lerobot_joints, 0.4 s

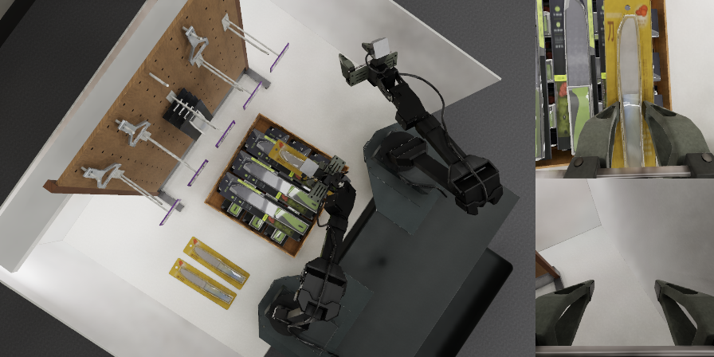R joints -29 -37 60 3 10 3, 288 -433 272, 75 -35 -56, -48 -87 -9, 69. L joints -77 20 18 34 48 -103, 178 -99 130, 43 -6 -90, 3 -100 9, 28. Camera 251 54 1436, 3 -4 -100, -82 -57 0
{"right_j1.pos": -29.4, "right_j2.pos": -37.3, "right_j3.pos": 60.2, "right_j4.pos": 2.5, "right_j5.pos": 9.7, "right_j6.pos": 2.9, "right_grip.pos": 100, "left_j1.pos": -77.1, "left_j2.pos": 19.8, "left_j3.pos": 18.0, "left_j4.pos": 34.2, "left_j5.pos": 47.5, "left_j6.pos": -102.5, "left_grip.pos": 40}

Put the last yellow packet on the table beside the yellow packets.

{"right_j1.pos": -29.4, "right_j2.pos": -37.3, "right_j3.pos": 60.2, "right_j4.pos": 2.5, "right_j5.pos": 9.7, "right_j6.pos": 2.9, "right_grip.pos": 100, "left_j1.pos": -75.8, "left_j2.pos": 16.0, "left_j3.pos": 24.4, "left_j4.pos": 37.2, "left_j5.pos": 44.8, "left_j6.pos": -103.7, "left_grip.pos": 0}
